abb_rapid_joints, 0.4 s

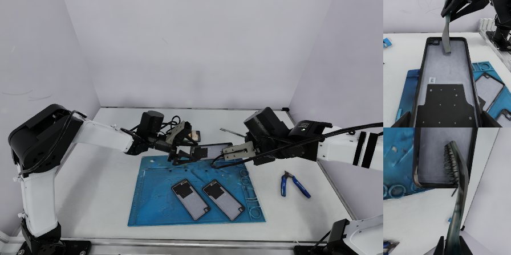R joints 49 76 59 -36 28 -67, 284 -191 189, 70 9 -71, 67 25 69, 15. L joints -39 112 63 21 51 22, 297 -3 139, -5 -95 -30, -100 5 1, 73. Camera -168 5 656, 76 1 -65, 2 -100 1
T_ROB_R: MoveAbsJ [49.4,76.1,59.1,-35.9,27.8,-66.7], vmax, fine, tool0;
T_ROB_R: g_MoveTo 14.9;
T_ROB_L: MoveAbsJ [-38.7,112.1,63.2,21.4,51.4,21.5], vmax, fine, tool0;
T_ROB_L: g_MoveTo 73.4;

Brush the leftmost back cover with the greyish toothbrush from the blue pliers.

T_ROB_R: MoveAbsJ [42.0,80.0,67.8,-39.5,23.9,-75.0], vmax, fine, tool0;
T_ROB_R: g_MoveTo 0.0;
T_ROB_L: MoveAbsJ [-38.7,113.9,63.9,28.2,51.4,17.7], vmax, fine, tool0;
T_ROB_L: g_MoveTo 62.5;
